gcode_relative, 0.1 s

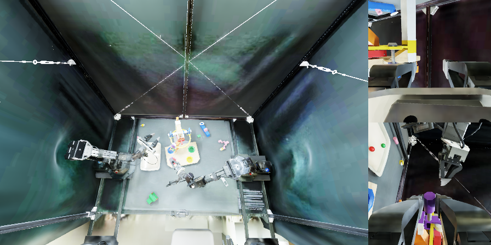R 18 87 173, 69 72 -5, -2 9 100, 13. L 176 197 205, 78 -59 -23, 60 80 -1, 38. Camera -218 19 1240, 44 -2 -90, 1 -100 2

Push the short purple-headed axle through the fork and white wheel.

T1 G91 G1 X5.7 Y3.6 Z1.4 A0.5 B-0.1 C-1.3 S0.0
T2 G91 G1 X0.0 Y0.0 Z0.0 A0.0 B0.0 C0.0 S38.9
